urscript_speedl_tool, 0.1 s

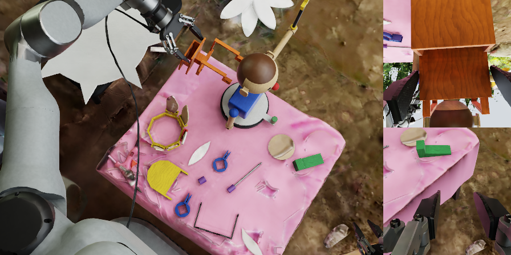R 466 1123 26, -13 68 72, 98 0 18, 41. L 13 1073 520, 67 62 -41, 50 3 87, 78. Camera 1275, 0 97 26, 100 0 0

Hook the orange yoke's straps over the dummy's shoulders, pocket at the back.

speedl(in_tool([0.000, 0.000, 0.000, 0.00, 0.00, 0.00]), a=5) # right
rq_move(152) # right
speedl(in_tool([-0.006, 0.011, 0.027, 0.08, -0.03, 0.11]), a=5) # left
rq_move(162) # left
